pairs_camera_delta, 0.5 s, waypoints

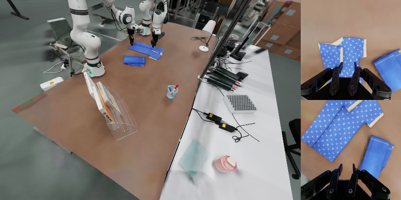R -224 -672 1384, -7 63 77, 33 75 -58, 41. L 43 -662 1420, -9 58 81, -52 66 -54, 41. Camera 869, 9 -58 -81

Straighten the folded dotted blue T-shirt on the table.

R: position x=-6 y=-72 z=+59 rotation rx=+5.6 ry=-16.4 rz=-20.0 grip=-1 | L: position x=-14 y=+51 z=-28 rotation rx=+0.6 ry=-1.3 rz=-2.0 grip=-1
